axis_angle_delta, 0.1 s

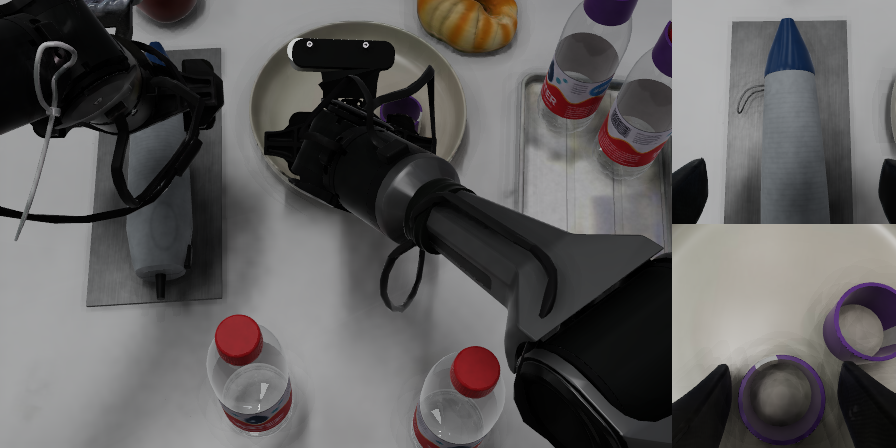R 447 16 31, 57 4 -82, 10 -100 2, 56. L 400 192 115, 44 11 -89, 23 -97 -1, 87. Camera 30 -34 688, 45 7 -89, 16 -99 0

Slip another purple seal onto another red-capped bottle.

right position: -0.2 0.2 -0.8; rotation: 0.20 0.04 0.98 0.5; gripper: 5.1
left gripper: 8.8
